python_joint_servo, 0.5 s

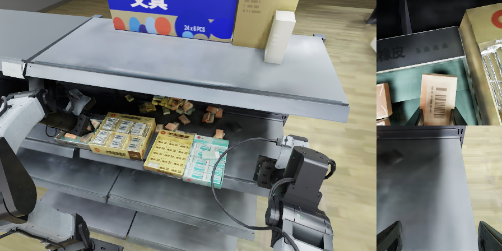R joints -8 42 41 -30 -5 -3, 277 -255 95, 86 -3 -52, -4 -100 0, 70. L joints 30 82 67 -49 20 34, 322 352 35, 53 -9 -84, -15 -99 0, 23. Camera -76 -99 557, 68 16 -72, 23 -97 0
right.servo_j([-0.148, 0.737, 0.717, -0.526, -0.092, -0.053])
right.gripper.move(0.070)
left.servo_j([0.525, 1.430, 1.173, -0.850, 0.348, 0.600])
left.gripper.move(0.023)

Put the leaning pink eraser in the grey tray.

left.servo_j([0.525, 1.427, 1.188, -0.869, 0.356, 0.616])
left.gripper.move(0.012)
